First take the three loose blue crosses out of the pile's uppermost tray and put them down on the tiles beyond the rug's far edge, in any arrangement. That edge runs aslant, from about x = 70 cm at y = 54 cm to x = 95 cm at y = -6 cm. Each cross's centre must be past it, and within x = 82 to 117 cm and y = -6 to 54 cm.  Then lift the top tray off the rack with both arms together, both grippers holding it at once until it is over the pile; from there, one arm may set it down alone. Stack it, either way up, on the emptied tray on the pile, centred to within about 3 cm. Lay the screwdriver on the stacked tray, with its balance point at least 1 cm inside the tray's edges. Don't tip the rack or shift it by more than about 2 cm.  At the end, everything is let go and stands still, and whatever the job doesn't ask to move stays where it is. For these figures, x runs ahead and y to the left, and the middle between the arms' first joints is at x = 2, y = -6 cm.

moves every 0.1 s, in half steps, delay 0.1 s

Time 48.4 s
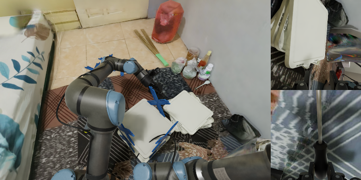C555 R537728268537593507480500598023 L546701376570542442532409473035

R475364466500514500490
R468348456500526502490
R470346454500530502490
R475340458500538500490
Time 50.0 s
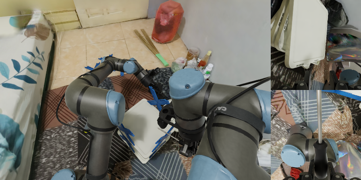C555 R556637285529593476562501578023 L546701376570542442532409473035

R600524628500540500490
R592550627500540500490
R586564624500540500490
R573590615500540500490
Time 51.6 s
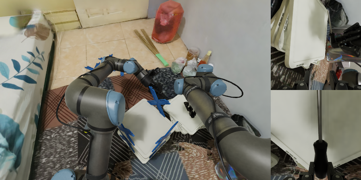C555 R591713350501593463600500503023 L546701376570542442532409473035

R504546506
R502524500
R500518498
R500510500
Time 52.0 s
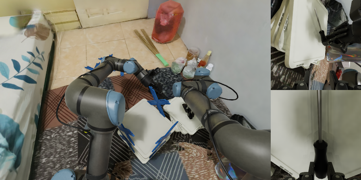C555 R591719350501593462600500503023 L546701376570542442532409473035

R500506498
hold
hold
hold
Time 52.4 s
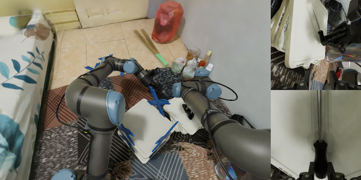C555 R591720350501593462600500503023 L546701376570542442532409473035

R500500500500500500522
R500500500500500500522
R502484500500500500522
R502468500500500500514
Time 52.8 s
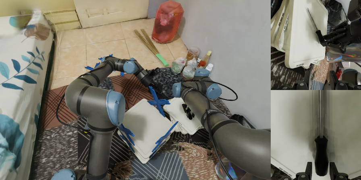C555 R591720350501593462600500503044 L546701376570542442532409473035

R500436500
R500416502
R500416502
R500432502
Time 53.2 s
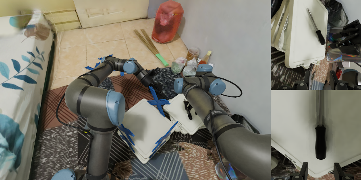C555 R591707350501593462600500503045 L546701376570542442532409473035

R500464500
R500482502
hold
hold
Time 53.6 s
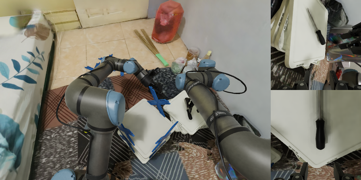C555 R591703350501593462600500503045 L546701376570542442532409473035

hold
hold
hold
hold
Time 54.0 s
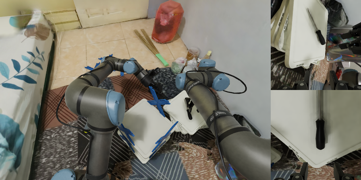C555 R591703350501593462600500503045 L546701376570542442532409473035

hold
hold
hold
hold
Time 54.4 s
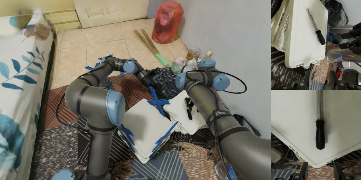C555 R591703350501593462600500503045 L546701376570542442532409473035

hold
hold
hold
hold
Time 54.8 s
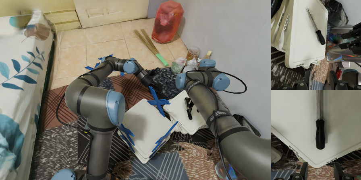C555 R591703350501593462600500503045 L546701376570542442532409473035

done
